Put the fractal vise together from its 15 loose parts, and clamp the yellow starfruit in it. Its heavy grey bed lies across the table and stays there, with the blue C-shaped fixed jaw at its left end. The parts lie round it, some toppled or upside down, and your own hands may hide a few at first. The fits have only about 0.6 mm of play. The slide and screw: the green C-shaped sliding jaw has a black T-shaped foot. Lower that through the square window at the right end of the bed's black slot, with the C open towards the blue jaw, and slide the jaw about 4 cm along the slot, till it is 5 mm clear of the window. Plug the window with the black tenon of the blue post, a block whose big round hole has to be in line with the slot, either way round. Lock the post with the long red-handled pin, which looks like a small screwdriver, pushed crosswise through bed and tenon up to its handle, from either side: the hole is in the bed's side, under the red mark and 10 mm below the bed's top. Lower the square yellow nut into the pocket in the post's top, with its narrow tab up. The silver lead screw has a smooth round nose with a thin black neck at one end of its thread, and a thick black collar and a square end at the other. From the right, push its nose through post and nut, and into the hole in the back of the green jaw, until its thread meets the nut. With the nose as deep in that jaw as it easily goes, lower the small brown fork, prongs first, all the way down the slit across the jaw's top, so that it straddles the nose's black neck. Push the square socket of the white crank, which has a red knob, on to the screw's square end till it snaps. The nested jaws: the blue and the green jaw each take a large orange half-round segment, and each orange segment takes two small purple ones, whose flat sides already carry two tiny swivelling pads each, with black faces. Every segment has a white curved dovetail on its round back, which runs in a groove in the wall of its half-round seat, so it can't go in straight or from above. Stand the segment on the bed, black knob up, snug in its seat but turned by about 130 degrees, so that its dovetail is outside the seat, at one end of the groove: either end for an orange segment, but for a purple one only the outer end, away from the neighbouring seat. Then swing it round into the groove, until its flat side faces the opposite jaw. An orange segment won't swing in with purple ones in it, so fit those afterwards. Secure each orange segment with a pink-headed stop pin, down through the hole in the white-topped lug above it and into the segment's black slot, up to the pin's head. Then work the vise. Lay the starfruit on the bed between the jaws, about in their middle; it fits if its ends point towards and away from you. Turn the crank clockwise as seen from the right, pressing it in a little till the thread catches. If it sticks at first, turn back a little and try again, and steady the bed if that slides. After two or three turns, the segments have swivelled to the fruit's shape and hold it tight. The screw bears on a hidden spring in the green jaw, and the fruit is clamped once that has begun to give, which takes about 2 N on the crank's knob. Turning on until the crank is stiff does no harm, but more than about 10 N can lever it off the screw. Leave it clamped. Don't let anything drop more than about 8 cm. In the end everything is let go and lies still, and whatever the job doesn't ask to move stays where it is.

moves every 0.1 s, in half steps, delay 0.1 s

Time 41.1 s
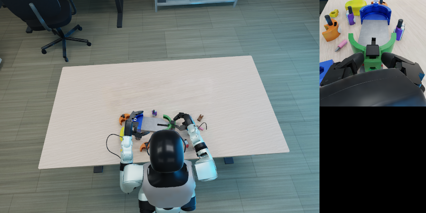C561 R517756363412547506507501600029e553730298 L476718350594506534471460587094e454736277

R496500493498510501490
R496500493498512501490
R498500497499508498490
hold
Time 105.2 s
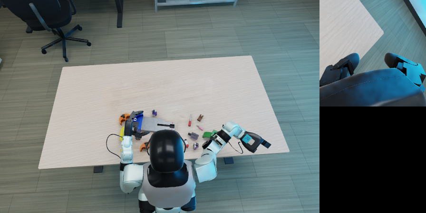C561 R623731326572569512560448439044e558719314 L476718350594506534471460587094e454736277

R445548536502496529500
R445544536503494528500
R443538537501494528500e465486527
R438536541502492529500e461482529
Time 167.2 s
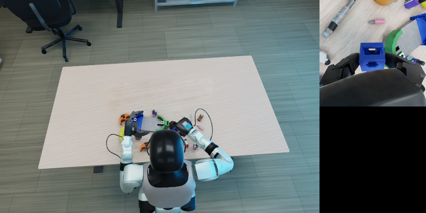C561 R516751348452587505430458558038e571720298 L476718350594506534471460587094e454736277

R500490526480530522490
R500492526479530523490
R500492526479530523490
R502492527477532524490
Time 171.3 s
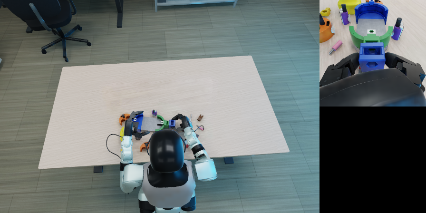C561 R514759362412546515514496599038e552731297 L476718350594506534471460587094e454736277

R500500500500500500490
R501500497
hold
hold
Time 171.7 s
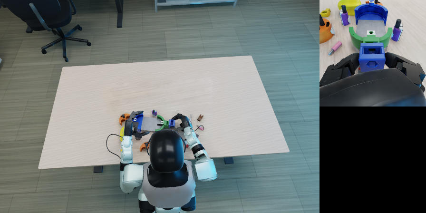C561 R514758363412545515514496599038e552731297 L476718350594506534471460587094e454736277

R505508492496502498490
R507512489492502495490
R508510490492502495490
R503506493495506496490
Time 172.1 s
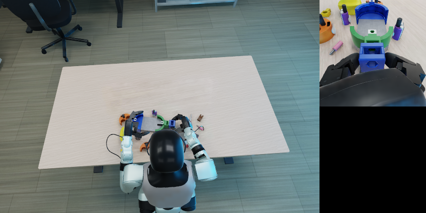C561 R514759362413546515515497599038e552731297 L476718350594506534471460587094e454736277

R500506493496510498490
R500504496498508497490
R498504497
R502506499498496497490
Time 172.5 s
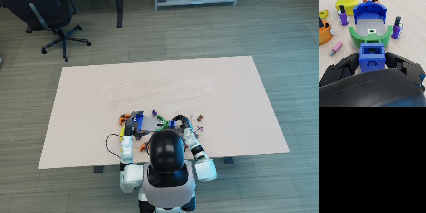C561 R514759361413547518519498598038e551732296 L476718350594506534471460587094e454736277

R501506502499490498490
R503506501499486498490
R503506501497486499490
R503506498497492499490
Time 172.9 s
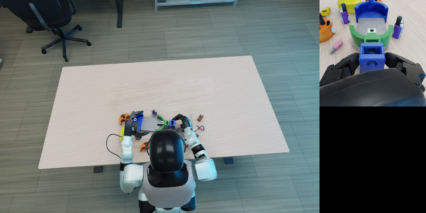C561 R514759362413548514514498599038e552731297 L476718350594506534471460587094e454736277

R505508497
R501506494497504499490
R501506494497508499490
R501506494497508499490
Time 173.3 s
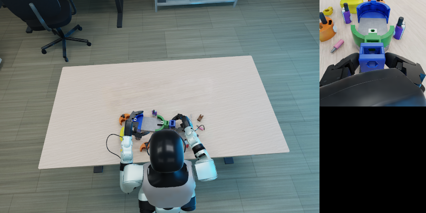C561 R514759362413547513513498599038e552731298 L476718350594506534471460587094e454736277

R502506496
R502504496
R501504497
R501504497
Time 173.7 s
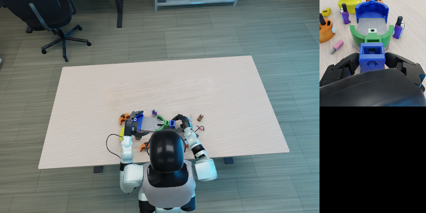C561 R514759362413547514515498599038e552731297 L476718350594506534471460587094e454736277

R502504499
R501504497
R501504497
R501504497
R501504497
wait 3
R502508499
R502512499
R500518500
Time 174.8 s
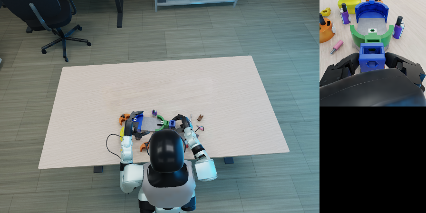C561 R514759362413547515516498599038e552731297 L476718350594506534471460587094e454736277

R502522499
R501520497
R501518497
R501518497
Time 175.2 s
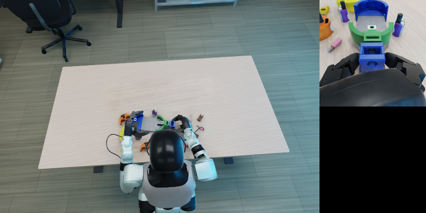C561 R514761362413547515516498599038e551731297 L476718350594506534471460587094e454736277

R501514497
R501510497
R501506497
R501506497
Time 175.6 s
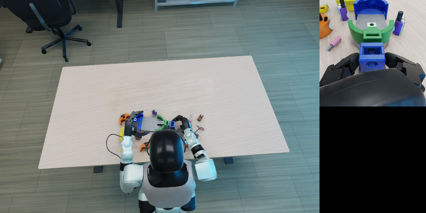C561 R514763362413547516516498599038e551731297 L476718350594506534471460587094e454736277

R501506497
R501506497
R501506497
R501506497
R501504497
R502504499499500498518
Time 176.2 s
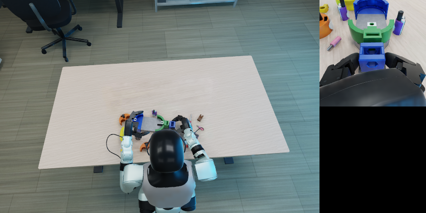C561 R514763362413547515516498599038e551731297 L476718350594506534471460587094e454736277

R502502499499500498518
R502502499499500498514
R500500500500500500509
R498498501503500501507
